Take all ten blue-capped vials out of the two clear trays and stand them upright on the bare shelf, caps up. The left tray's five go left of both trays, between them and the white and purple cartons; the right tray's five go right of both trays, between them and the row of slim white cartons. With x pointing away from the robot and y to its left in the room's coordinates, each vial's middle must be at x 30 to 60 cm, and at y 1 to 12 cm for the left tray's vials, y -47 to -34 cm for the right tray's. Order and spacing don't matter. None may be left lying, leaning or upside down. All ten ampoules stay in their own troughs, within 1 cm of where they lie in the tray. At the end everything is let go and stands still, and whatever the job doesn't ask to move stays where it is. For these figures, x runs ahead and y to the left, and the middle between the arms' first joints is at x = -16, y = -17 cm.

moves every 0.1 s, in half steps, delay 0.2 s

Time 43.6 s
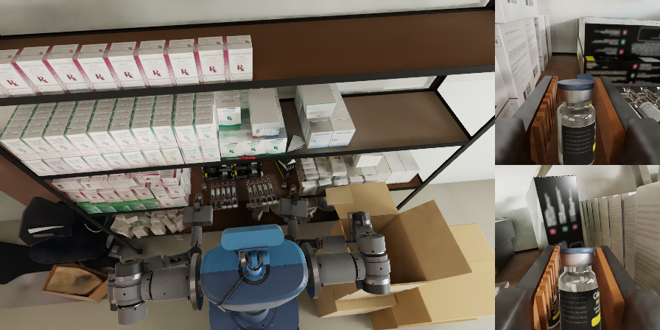C556 R554798415511492599598515491020 L434799407496510599600498504020

R510508494518500494500 L487508494518502503500
R500510496517500493500 L491508496518504503500
R501514497524500490500 L488510495525506504500
R498512497519500493500 L492510493519504505500
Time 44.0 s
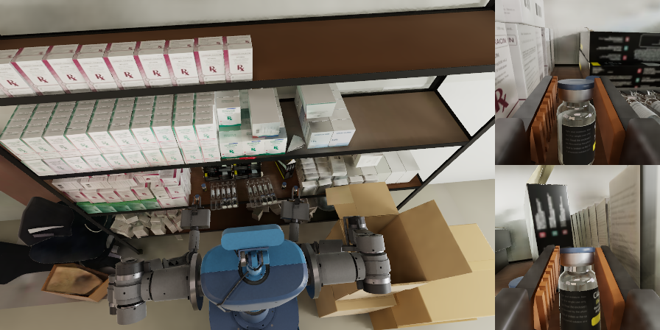C556 R557800415511475596599511491020 L431801405498494600600499501020

R495512499511500496500 L496512498513502502500
R494514501510498497500 L498514501509502499500
R496514500508496498500 L501514502507502500500
R496512500505498497500 L499514503507502500500
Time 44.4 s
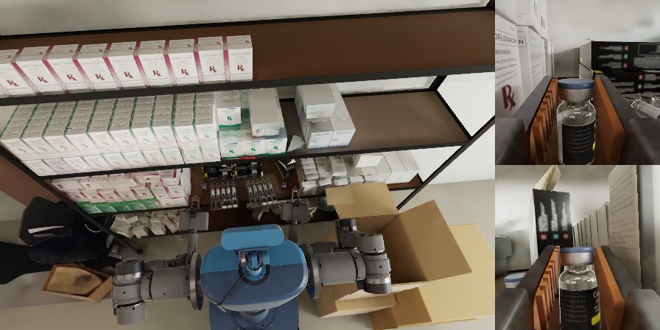C556 R557803415509462592599507493020 L429803405501480598600501499020

R497512502505498497500 L498512501507502500500
R496506500 L500506500
R498506501 L501506502
R501508502 L501508502
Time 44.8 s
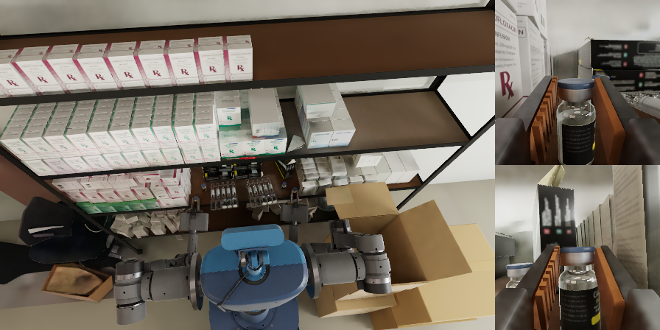C556 R556806415507458591600506495020 L428806405503476597600501498020

R498506501 L501508502
R498506501 L500506500
R500506500 L500504500
R500504500500500500514 L500504500500500500514
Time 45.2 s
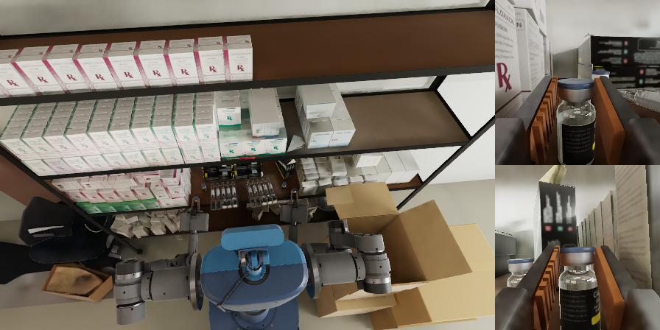C556 R556807415507458590600506495020 L428807406503475597600501498020

R500502500500500500514 L502502499500500500513
hold
hold
hold
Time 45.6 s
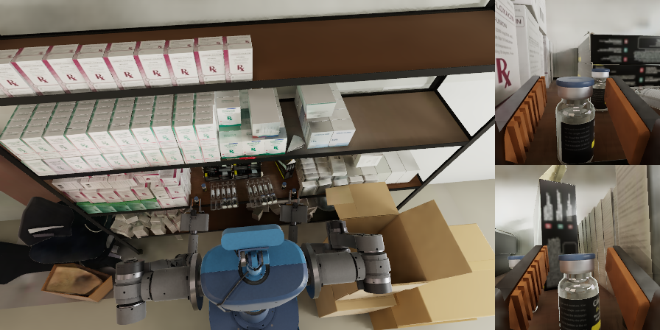C556 R556807415507458590600505495033 L428808406503475597600501498033

hold
R501500502488506500500 L497500502488500500500
R500500504474512499500 L495500503478500501500
R502502503469506502500 L495502503475500501500
R505502504470502501500 L498502504476500498500
R505502504470496501500 L498500504476500498500
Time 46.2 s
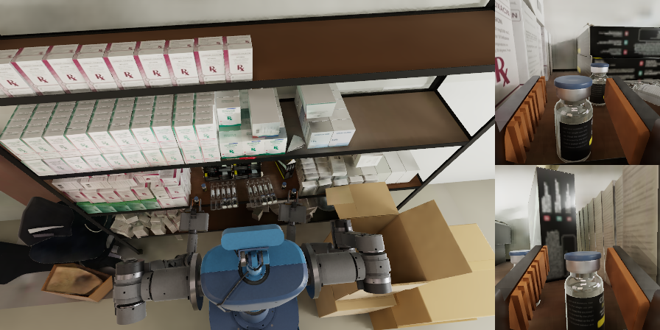C556 R555807415511467594599505490033 L429808406503483599600501497033

R505502504470490501500 L498500504475500501500
R505500504469490499500 L498502504475500501500
R505500504468490498500 L499502503476500498500
R503502505471494498500 L499500503476498498500
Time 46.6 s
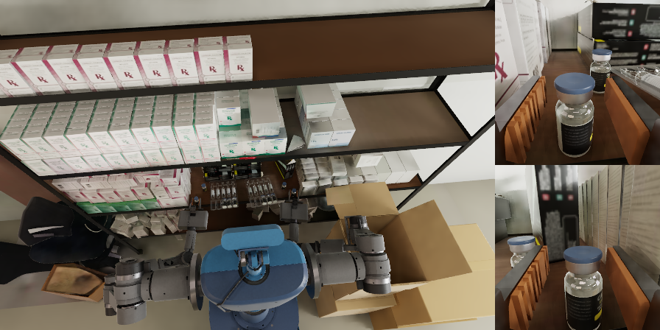C556 R555808416508490599600504492033 L428808406503503600600501497033

R505502504472498500500 L499500503475498501500
R503500505470500501500 L499500503474494499500
R503498505470500501500 L497500502476488498500
R500498504470500501500 L499502503476486498500
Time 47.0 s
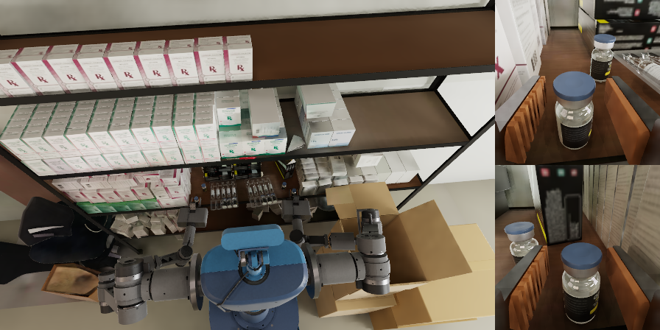C556 R556808416503516599600501497033 L428809407501524597600501499033

R502500503470500501500 L501502502476486498500
R502500503470500501500 L501500502476492498500
R501498506470502501500 L501500502475498496500
R500496504470500501500 L501500502475500496500
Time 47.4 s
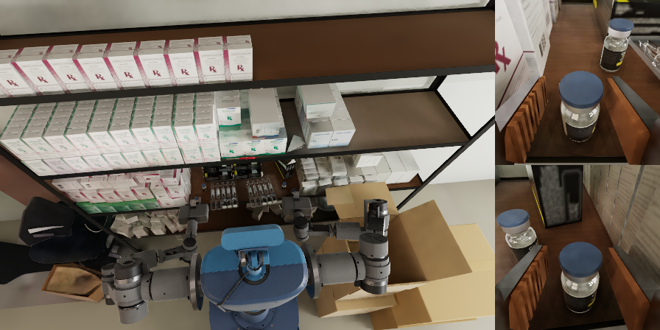C556 R556809417503538592600501497033 L428809408493542590600501508033

R500498504470500501500 L499498503476500498500
R500498504485502502500 L499500503487500498500
R501496502
hold
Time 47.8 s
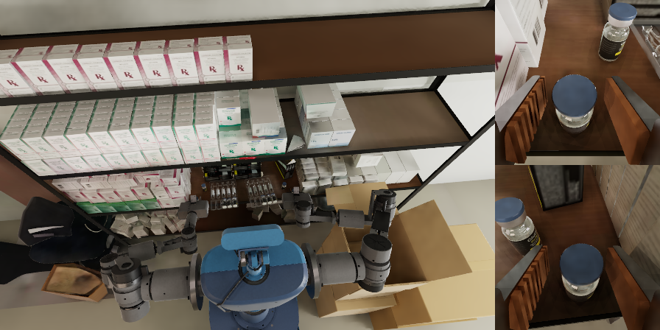C556 R556809417502557582600501497033 L428809408493557582600500508033

hold
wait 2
R500500500500500500482 L500500500500500500482
R500500500500500500482 L499500498500500500482
R500500500500500500494 L500500500500500500494
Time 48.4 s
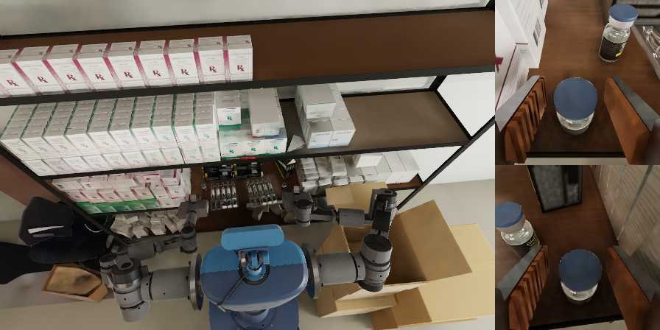C556 R556808418503557582600501496027 L428809408494558581600500508027

R500500500500500500495 L500500500500500500494
R500500500500500500495 L500500500500500500494
R497496499500500500505 L503496501500500500504
R496492500 L503492501
R484494500 L507494505
R475496501500498500500 L516496507500498500500
R470496501 L518496508
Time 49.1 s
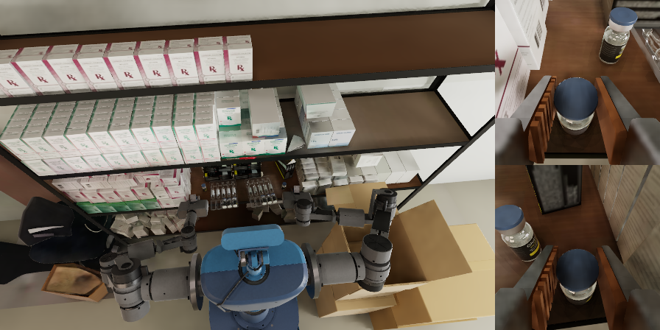C556 R556808418503557582600501496021 L428808408493557582600500508021

R470496501 L518496508500498500500
R481496499 L512498505
R482498501500498500500 L511498507
R476500502 L514498513500496500500
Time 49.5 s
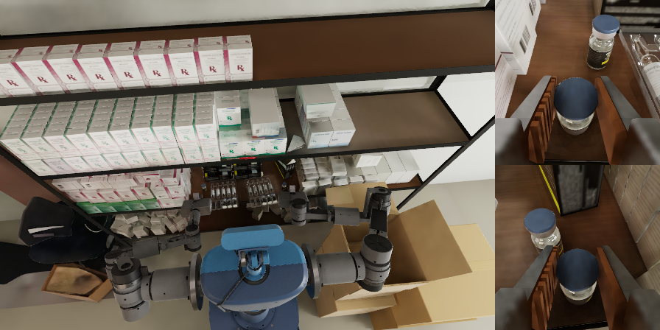C556 R550807418502557582600501497021 L432807410492557581600500510021

R471500503500496500500 L518500515
R474500503 L517500513
R478500506 L512500516500498500500
R481500507500498500500 L509500523500496500500
